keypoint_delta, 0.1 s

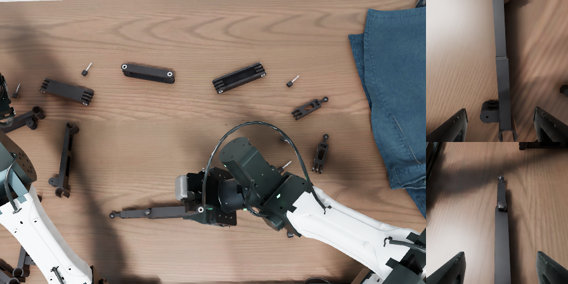R -64 794 156, -80 59 -4, -4 1 100, 52. L -485 826 368, -13 99 -7, -39 1 92, 52. Camera 907, -2 94 34, 100 2 0

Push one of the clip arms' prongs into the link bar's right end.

R500500500500500495500500504 L490510501490499497499498491
